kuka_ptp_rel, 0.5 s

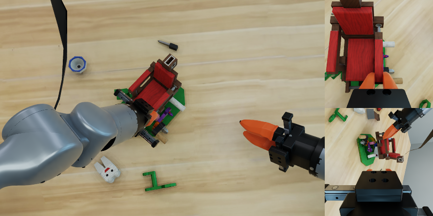R joints 36 69 -38 4 13 -88, 247 -166 230, 52 65 -56, 49 31 82, 26. L joints -53 110 -86 35 4 -7, 315 14 157, 35 -37 -86, -71 -70 1, 12. Camera 138 1 756, 30 -2 -95, -8 -100 0

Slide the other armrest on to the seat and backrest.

R: GRIP(26.0)
L: PTP_REL {A1 0.17, A2 1.43, A3 -2.47, A4 1.02, A5 -0.09, A6 0.15}
L: GRIP(0.0)
